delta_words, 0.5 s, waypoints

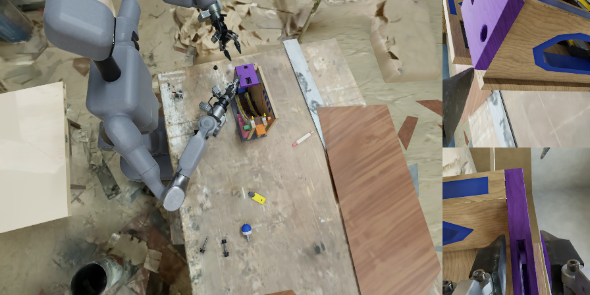R 95 851 588, 51 0 86, 0 -100 0, 29. L 78 853 722, 50 47 -73, -51 84 19, 87. Camera 1088, 1 96 26, 100 -1 0

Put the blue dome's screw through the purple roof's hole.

R right 7 down 3 near 201 tipnear 18 cw 12 tipleft 15 open 1 L right 0 open 1
